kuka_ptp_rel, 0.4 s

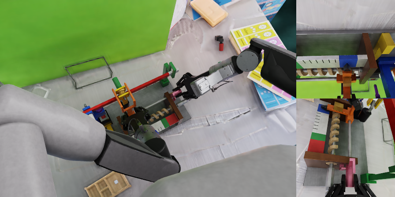R joints 27 49 -56 -74 5 -23 48, 395 -138 74, 11 74 -67, 93 16 32, 16. L joints -83 2 139 -109 53 54 -78, 364 37 125, 72 11 -68, -15 99 0, 23. Camera 117 64 928, 32 -11 -94, -32 -95 0

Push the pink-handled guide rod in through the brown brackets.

R: PTP_REL {A1 0.03, A2 0.03, A3 0.00, A4 0.20, A5 0.05, A6 -0.21, A7 0.14}
R: GRIP(28.1)
L: PTP_REL {A1 -0.05, A2 -0.10, A3 -0.04, A4 0.02, A5 0.02, A6 0.08, A7 0.00}
L: GRIP(23.5)
